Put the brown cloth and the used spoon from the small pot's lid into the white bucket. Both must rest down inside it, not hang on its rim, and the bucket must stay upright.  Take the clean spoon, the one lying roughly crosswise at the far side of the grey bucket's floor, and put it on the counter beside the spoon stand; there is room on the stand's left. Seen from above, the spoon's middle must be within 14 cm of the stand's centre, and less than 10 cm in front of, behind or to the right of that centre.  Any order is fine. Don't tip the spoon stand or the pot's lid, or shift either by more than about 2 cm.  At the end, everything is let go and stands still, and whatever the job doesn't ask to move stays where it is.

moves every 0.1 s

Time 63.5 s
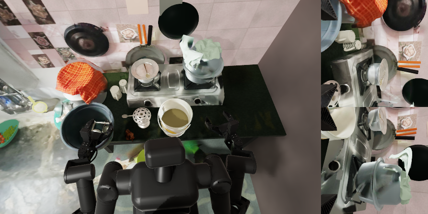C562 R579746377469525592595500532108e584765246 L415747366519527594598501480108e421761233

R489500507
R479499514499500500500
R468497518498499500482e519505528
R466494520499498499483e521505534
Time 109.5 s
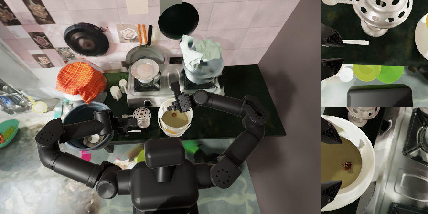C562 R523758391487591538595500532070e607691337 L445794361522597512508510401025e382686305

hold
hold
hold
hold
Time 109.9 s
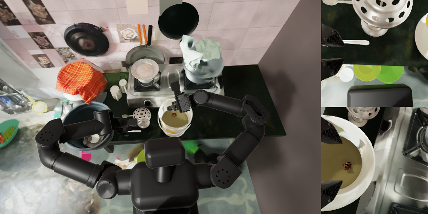C562 R523758391487591538595500532070e607691337 L445794361522597512508510401025e382685305

hold
hold
hold
hold
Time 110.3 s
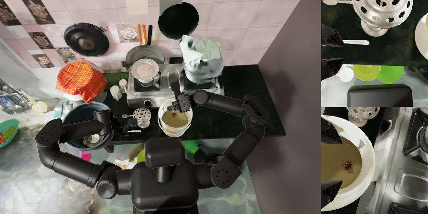C562 R523758391487591538595500532070e607691337 L445794361522597512508510401025e382685305

done
